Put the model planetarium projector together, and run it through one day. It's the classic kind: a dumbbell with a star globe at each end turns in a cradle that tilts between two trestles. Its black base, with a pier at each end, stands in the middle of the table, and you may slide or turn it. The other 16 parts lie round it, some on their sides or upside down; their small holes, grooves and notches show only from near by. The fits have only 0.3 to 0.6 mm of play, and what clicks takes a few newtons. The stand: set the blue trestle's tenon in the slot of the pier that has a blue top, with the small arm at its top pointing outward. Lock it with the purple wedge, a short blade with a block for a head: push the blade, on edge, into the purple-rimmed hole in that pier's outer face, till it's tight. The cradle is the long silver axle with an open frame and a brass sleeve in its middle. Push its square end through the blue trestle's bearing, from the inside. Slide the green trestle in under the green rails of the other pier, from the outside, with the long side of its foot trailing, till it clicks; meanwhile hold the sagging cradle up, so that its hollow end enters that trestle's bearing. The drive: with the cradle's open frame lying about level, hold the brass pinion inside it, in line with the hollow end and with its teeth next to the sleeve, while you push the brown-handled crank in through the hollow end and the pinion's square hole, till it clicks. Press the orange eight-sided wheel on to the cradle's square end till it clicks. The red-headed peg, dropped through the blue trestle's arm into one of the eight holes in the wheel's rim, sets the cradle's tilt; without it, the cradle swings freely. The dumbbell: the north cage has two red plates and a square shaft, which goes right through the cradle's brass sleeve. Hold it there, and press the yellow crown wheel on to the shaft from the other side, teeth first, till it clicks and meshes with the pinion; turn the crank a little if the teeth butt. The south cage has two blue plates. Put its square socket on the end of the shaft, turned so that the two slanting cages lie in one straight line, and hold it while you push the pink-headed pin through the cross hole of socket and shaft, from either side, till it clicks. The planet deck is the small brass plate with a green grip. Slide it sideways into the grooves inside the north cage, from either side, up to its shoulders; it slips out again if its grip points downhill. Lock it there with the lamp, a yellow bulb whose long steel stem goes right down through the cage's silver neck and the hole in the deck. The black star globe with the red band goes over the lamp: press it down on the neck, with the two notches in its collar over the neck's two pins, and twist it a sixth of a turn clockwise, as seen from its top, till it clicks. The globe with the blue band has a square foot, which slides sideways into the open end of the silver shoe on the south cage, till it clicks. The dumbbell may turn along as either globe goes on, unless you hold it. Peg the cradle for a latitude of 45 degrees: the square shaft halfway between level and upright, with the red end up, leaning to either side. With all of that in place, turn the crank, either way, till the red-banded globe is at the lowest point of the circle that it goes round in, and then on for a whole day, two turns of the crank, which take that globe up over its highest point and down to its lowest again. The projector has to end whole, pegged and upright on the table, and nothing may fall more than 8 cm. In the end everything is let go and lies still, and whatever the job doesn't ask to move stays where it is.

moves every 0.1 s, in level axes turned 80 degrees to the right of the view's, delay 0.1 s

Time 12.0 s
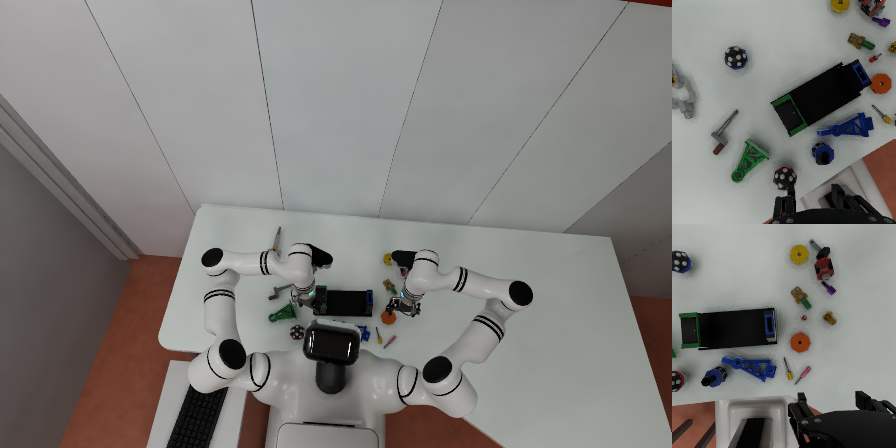C535 R536657579500600500525500597062e561578625 L518666512502600503570496571044e506593458

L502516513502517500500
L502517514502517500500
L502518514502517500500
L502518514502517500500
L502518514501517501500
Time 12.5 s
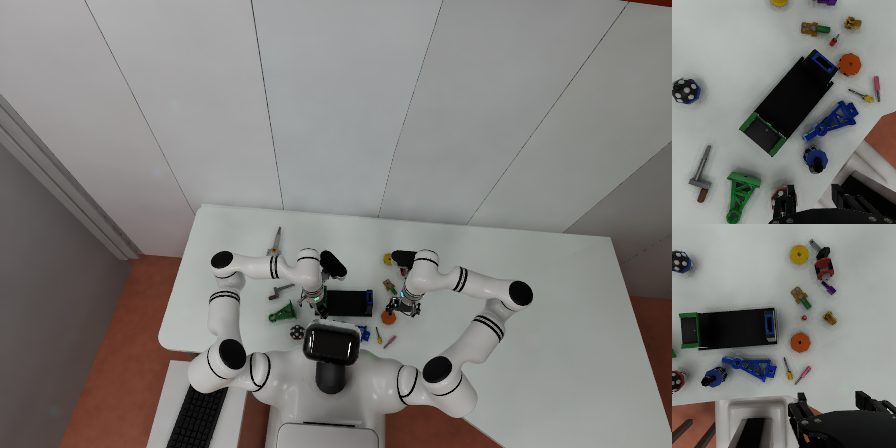C535 R536657579500600500525500597062e561578625 L519675519504600506590494543044e508597463

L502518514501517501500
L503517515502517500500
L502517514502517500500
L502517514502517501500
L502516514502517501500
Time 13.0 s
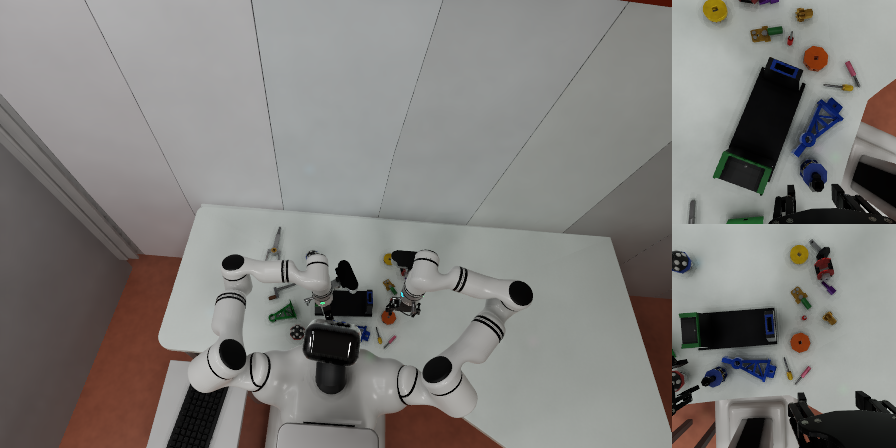C535 R536657579500600500525500597062e561578625 L521684526505600508599494511044e509601468

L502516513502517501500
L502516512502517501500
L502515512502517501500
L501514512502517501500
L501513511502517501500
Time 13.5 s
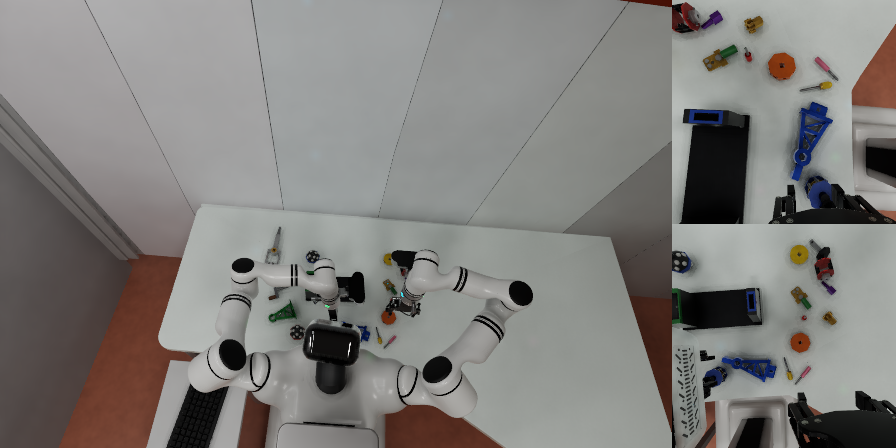C535 R536657579500600500525500597062e561578625 L522692533506599510597496477044e511603472

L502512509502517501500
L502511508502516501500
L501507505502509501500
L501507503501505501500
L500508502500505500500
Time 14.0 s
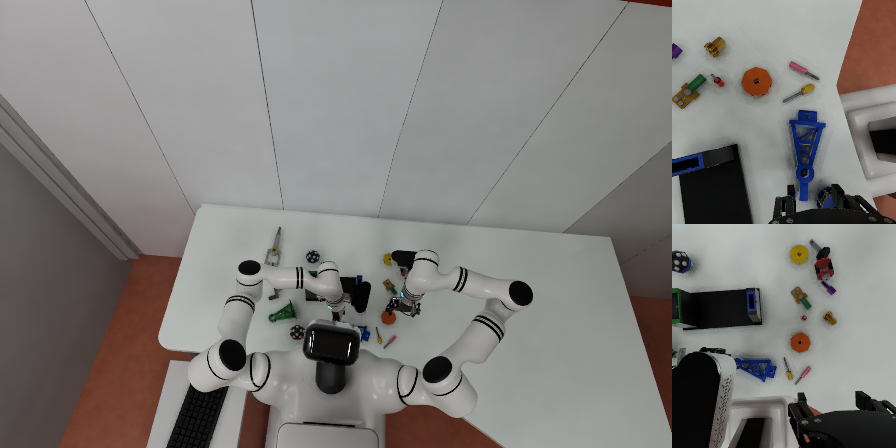C535 R536657579500600500525500597062e561578625 L522696537507599512590500456044e513605475

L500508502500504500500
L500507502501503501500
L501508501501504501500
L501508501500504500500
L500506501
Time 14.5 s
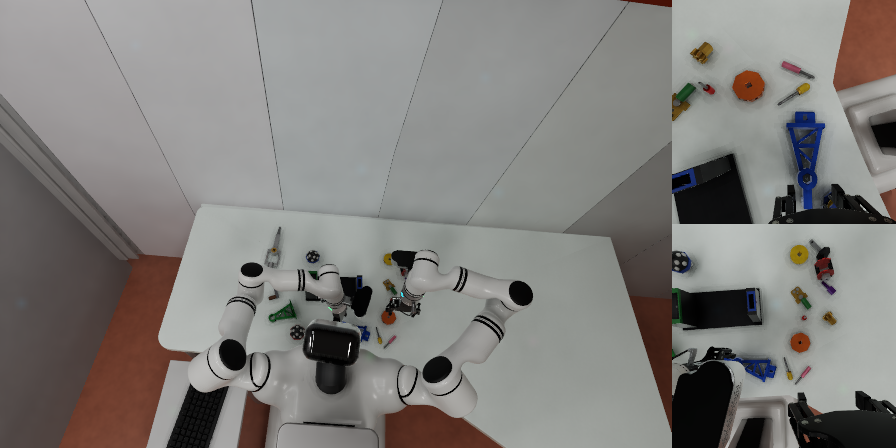C535 R536657579500600500525500597062e561578625 L523700538507599513586500449044e514606475

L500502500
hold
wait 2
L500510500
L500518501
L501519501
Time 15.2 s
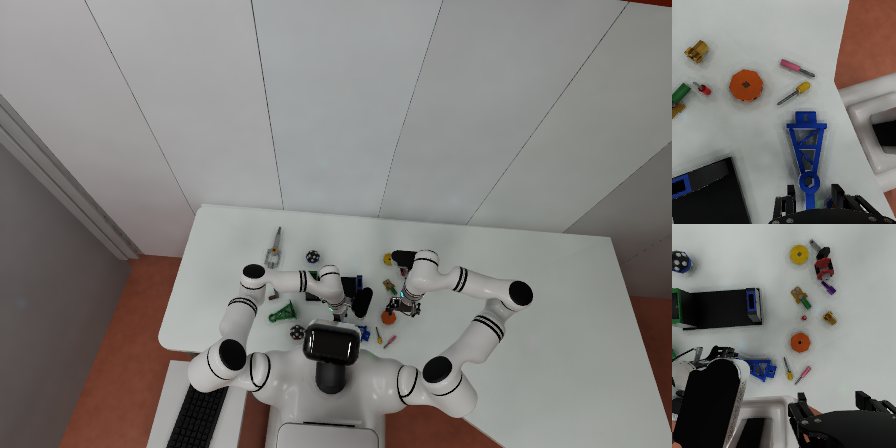C535 R536657579500600500525500597062e561578625 L523704538507599512586500449044e515608476

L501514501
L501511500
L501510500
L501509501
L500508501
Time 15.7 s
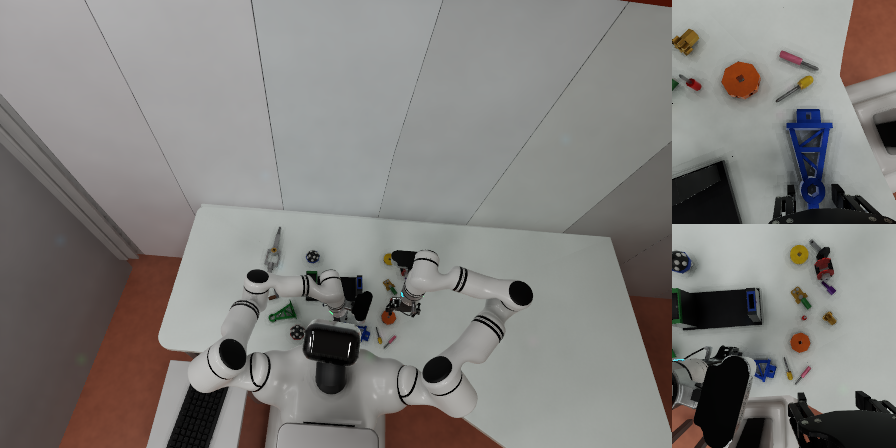C535 R536657579500600500525500597062e561578625 L523710539507599512586500449044e517611478

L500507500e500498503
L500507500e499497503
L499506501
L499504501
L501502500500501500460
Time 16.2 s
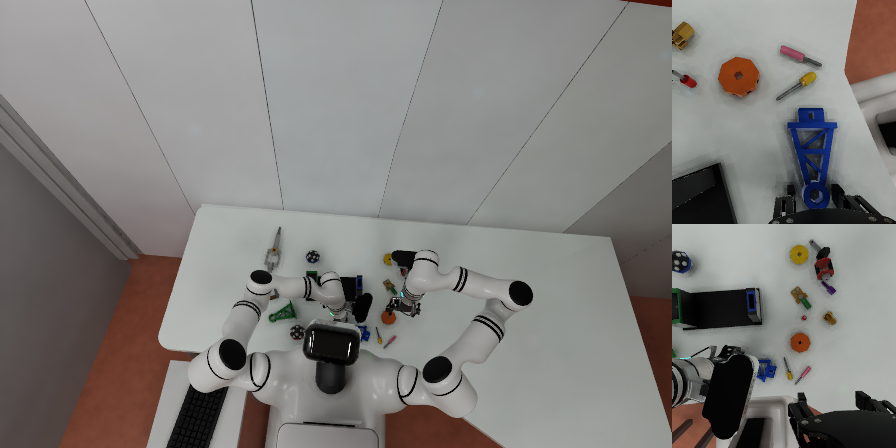C535 R536657579500600500525500597062e561578625 L523713539507599512586500449044e517611479

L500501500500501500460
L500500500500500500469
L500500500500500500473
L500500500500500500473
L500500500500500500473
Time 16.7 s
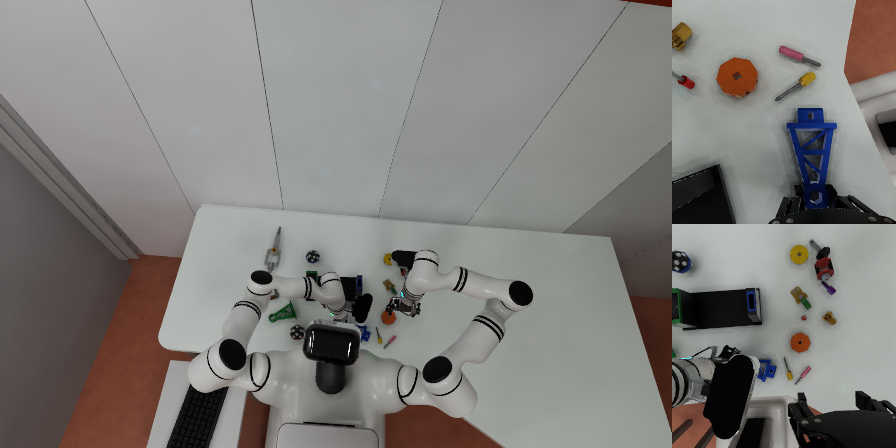C535 R536657579500600500525500597062e562579626 L523713539507599512586500448028e518611479

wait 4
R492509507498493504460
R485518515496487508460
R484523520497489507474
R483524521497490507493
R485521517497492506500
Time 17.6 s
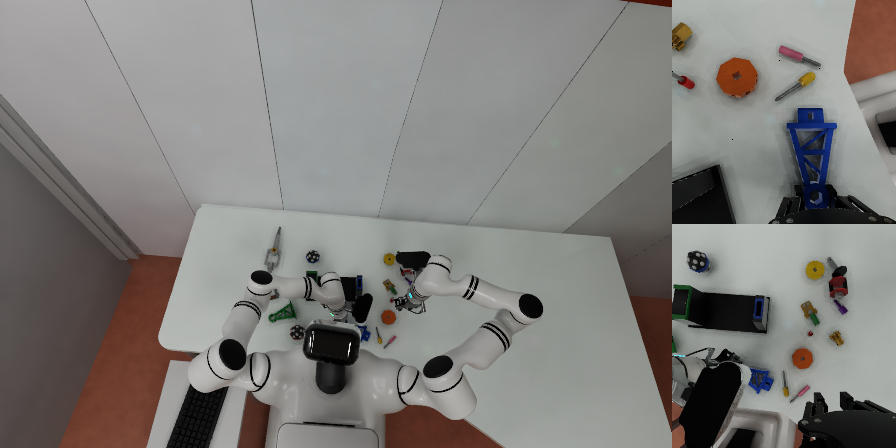C535 R529665586489599494504506600023e571584631 L523713539507599512586500448028e518611479

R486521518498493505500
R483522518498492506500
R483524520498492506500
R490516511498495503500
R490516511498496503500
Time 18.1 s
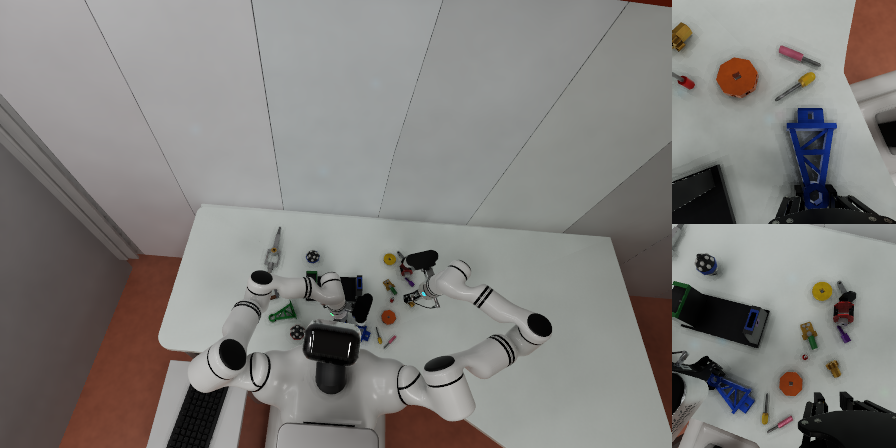C535 R521675595480598490490509599023e581591634 L523713539507599512586500448028e518611479

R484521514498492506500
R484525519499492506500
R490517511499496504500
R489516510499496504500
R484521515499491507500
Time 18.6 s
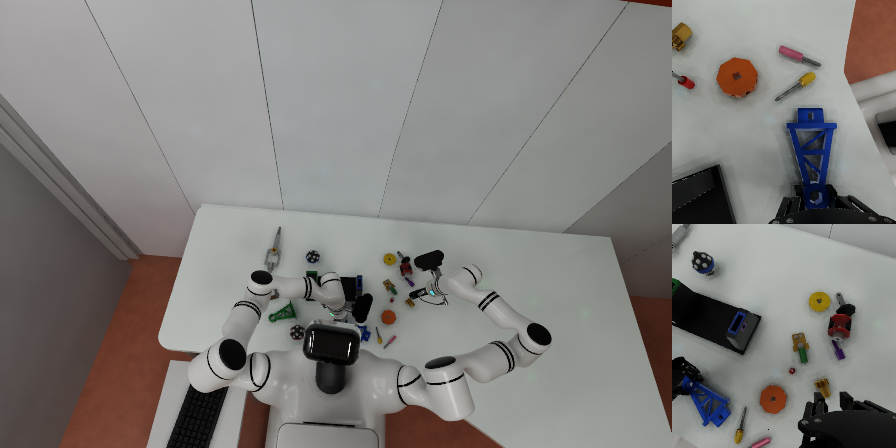C535 R513684603472595485475508596023e585596634 L523713539507599512586500448028e518611479

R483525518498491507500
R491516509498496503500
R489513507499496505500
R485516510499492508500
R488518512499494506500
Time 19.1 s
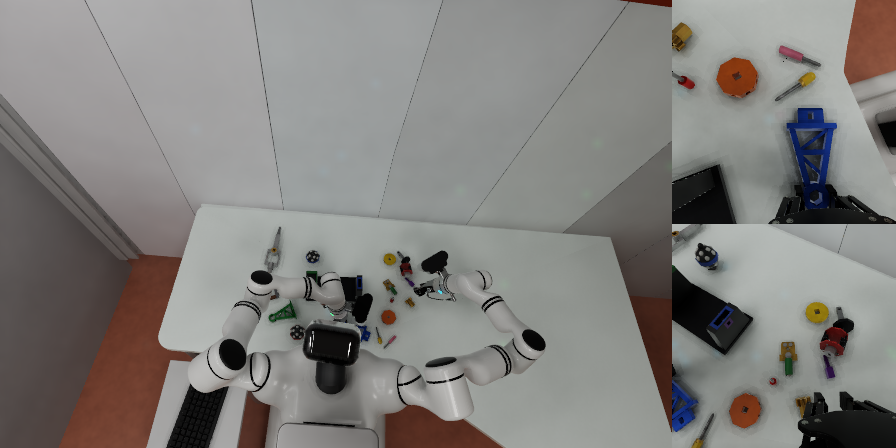C535 R506693611464591480459504591023e586603632 L523713539507599512586500448028e518611479

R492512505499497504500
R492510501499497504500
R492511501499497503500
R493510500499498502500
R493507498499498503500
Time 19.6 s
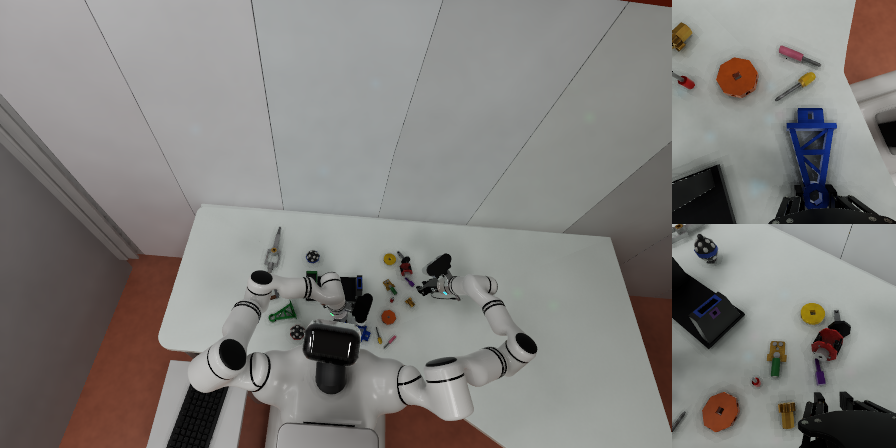C535 R502699614460589477453502588023e586608630 L523713539507599512586500448028e518611479

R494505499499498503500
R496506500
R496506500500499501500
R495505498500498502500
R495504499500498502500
